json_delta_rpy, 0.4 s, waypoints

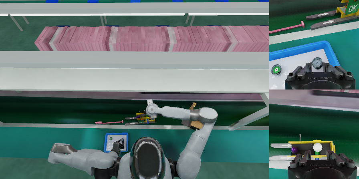R 475 -54 209, 37 3 -93, 10 -100 0, 37. L 268 185 39, 64 -13 -76, -21 -98 -1, 27. Camera -81 37 1383, 57 3 -82, 2 -100 -2

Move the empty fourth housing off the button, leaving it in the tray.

{"right": {"position": {"x": -0.1, "y": -0.1, "z": -0.2}}, "left": {"position": {"x": 4.2, "y": 37.1, "z": 10.1}, "rotation": {"roll": -0.5, "pitch": -0.2, "yaw": -0.1}, "grip": 0.23}}
